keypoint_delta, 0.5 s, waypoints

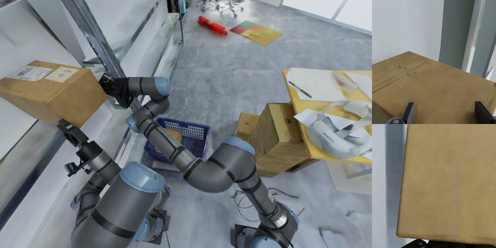R -428 403 476, -100 0 8, 0 -100 0, 0. L -489 394 285, -47 -73 49, 76 -62 -20, 75. Camera 1328, -7 84 54, 100 8 0

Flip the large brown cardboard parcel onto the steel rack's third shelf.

R453534487499494488499503488 L469539492499501500501492492
